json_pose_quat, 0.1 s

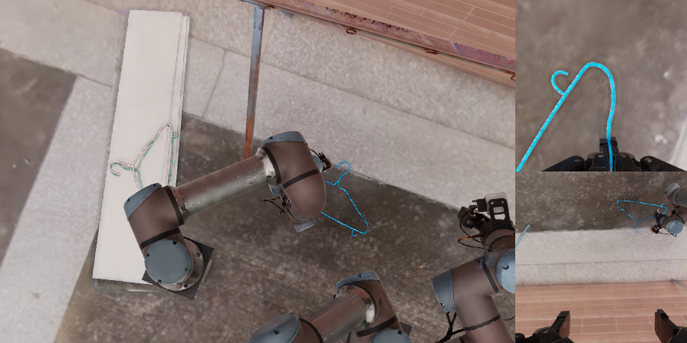R 373 -365 1038, 46 1 -89, 0 100 1, 88. L 457 38 64, -1 -2 -100, 94 35 -2, 4. Camera 54 78 2508, 15 6 -99, 37 -93 0
{"right": {"position": [0.373, -0.365, 1.038], "rotation": [0.236, 0.003, 0.972, 0.007], "gripper": 0.088}, "left": {"position": [0.457, 0.038, 0.064], "rotation": [0.000, -0.569, -0.822, 0.010], "gripper": 0.004}}

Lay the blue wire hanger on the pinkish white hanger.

{"left": {"position": [0.459, 0.037, 0.066], "rotation": [-0.001, -0.570, -0.822, 0.010], "gripper": 0.000}}
